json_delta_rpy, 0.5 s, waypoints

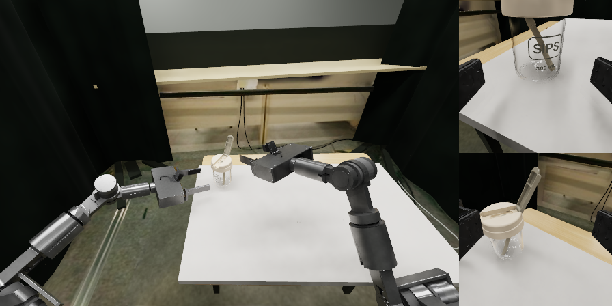R 655 -83 177, 78 53 -34, 57 -82 1, 94. L 673 112 47, 41 -90 -17, -91 -41 -1, 94. Base. Camera 52 0 621, 81 0 -59, -1 -100 -2

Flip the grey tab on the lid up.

{"done": true}
